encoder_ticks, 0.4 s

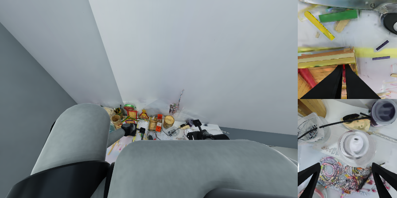R joints 51 37 23 -147 19 63 -13, 304 -278 145, 44 8 -89, 17 -98 0, 89. L joints 1 44 -42 -99 -52 27 -54, 368 197 29, 6 0 -100, -99 13 -5, 5. Torso joints 411. Base. Camera 65 59 788, 69 0 -72, 0 -100 0
2631,2472,2311,380,2262,2760,1902,89,2062,2553,1570,918,1461,2350,1431,5,411,0,0,2048

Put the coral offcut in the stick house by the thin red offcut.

2631,2472,2311,380,2262,2760,1902,89,2062,2551,1571,919,1461,2350,1432,20,411,0,0,2048
